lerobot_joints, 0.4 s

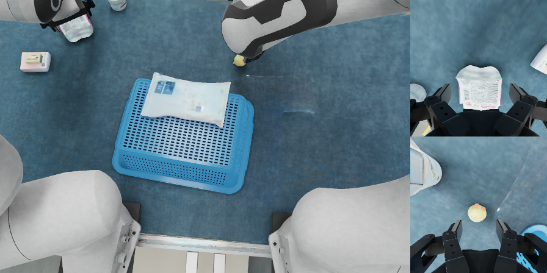R joints -19 19 37 -135 -21 149 50, 478 -67 79, 0 1 -100, -86 -51 -1, 50. L joints 19 18 -3 -134 15 161 104, 531 406 77, 14 11 -98, -56 83 2, 85. Camera 1 2 804, 30 2 -95, 7 -100 0
{"right_j1.pos": -18.8, "right_j2.pos": 19.0, "right_j3.pos": 37.4, "right_j4.pos": -135.0, "right_j5.pos": -20.8, "right_j6.pos": 148.9, "right_j7.pos": 50.0, "right_grip.pos": 59, "left_j1.pos": 18.9, "left_j2.pos": 17.9, "left_j3.pos": -2.7, "left_j4.pos": -134.3, "left_j5.pos": 15.1, "left_j6.pos": 161.4, "left_j7.pos": 104.0, "left_grip.pos": 100}

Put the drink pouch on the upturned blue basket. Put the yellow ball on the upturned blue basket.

{"right_j1.pos": -18.3, "right_j2.pos": 19.4, "right_j3.pos": 36.4, "right_j4.pos": -134.4, "right_j5.pos": -21.6, "right_j6.pos": 148.6, "right_j7.pos": 50.3, "right_grip.pos": 58, "left_j1.pos": 17.7, "left_j2.pos": 18.7, "left_j3.pos": -1.3, "left_j4.pos": -134.1, "left_j5.pos": 17.0, "left_j6.pos": 163.1, "left_j7.pos": 102.8, "left_grip.pos": 100}
